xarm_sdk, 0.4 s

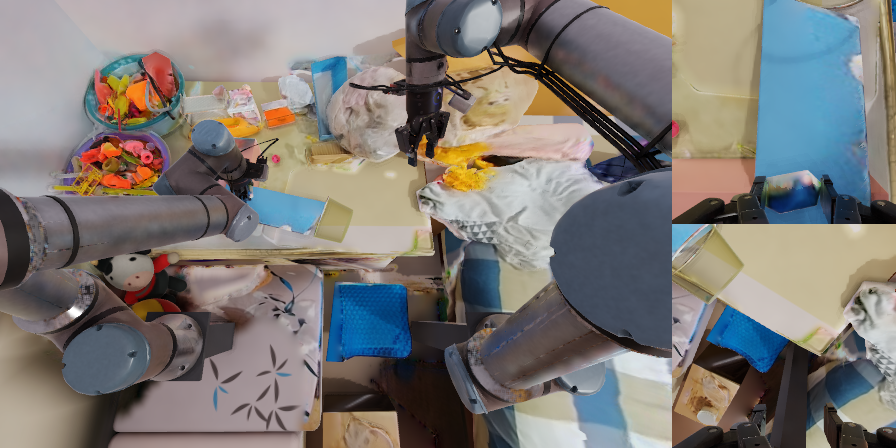R 438 -201 378, -52 -18 -84, 49 -86 -12, 50. L 446 287 170, 8 7 -99, -99 10 -8, 47. Camera 73 16 942, 32 -1 -95, 0 -100 1
right.set_servo_cartesian([437.8, -200.6, 378.0, -171.8, 32.0, 34.1])
right.set_gripper_position(482)
left.set_servo_cartesian([445.7, 286.5, 169.6, -175.6, 4.2, -95.1])
left.set_gripper_position(456)

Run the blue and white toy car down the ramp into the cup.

right.set_servo_cartesian([437.9, -200.7, 378.1, -171.8, 32.0, 34.1])
right.set_gripper_position(485)
left.set_servo_cartesian([413.2, 339.3, 175.2, -175.7, 7.0, -93.3])
left.set_gripper_position(65)
